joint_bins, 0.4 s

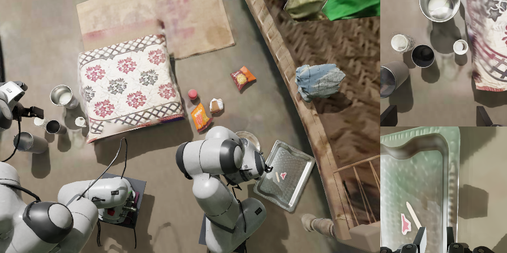R joints 52 44 -51 -162 -20 178 -140, 267 -454 50, -17 -56 -81, 22 78 -59, 25. L joints 18 -28 33 -136 16 111 23, 239 624 411, 0 -1 -100, 30 -95 0, 88. Camera 126 -71 1461, 20 4 -98, 21 -98 0

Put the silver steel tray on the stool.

128 127 127 128 123 128 132 74 128 128 128 128 128 128 128 255
